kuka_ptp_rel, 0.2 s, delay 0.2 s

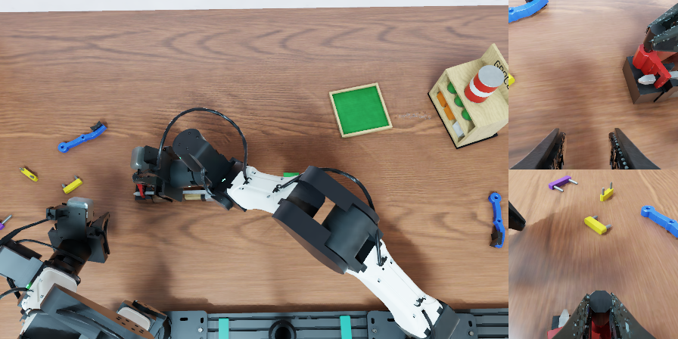R joints 55 140 89 27 -32 -14, 300 301 67, 4 94 -35, 100 -3 2, 12. L joints 60 76 20 -9 50 58, 218 379 66, 81 -13 -58, -15 -99 2, 25. Camera 22 31 905, 33 3 -94, 0 -100 -4

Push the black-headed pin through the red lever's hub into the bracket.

R: PTP_REL {A1 -0.07, A2 0.28, A3 0.09, A4 0.19, A5 -0.06, A6 -0.03}
R: GRIP(8.8)
L: GRIP(25.8)
